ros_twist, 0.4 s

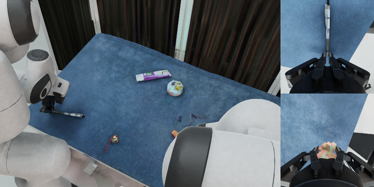R 296 -220 70, -1 0 -100, -97 -24 1, 55. L 284 481 24, -4 12 -99, -96 -29 0, 9. Camera -125 -158 986, 54 28 -79, 46 -89 0

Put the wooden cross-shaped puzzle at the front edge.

right_twist: {linear: {x: -0.016, y: -0.033, z: -0.053}, angular: {x: 0.00, y: 0.00, z: 0.00}}
right_gripper: {position: 0.015}
left_twist: {linear: {x: 0.000, y: -0.003, z: 0.001}, angular: {x: 0.00, y: 0.00, z: 0.00}}
left_gripper: {position: 0.000}
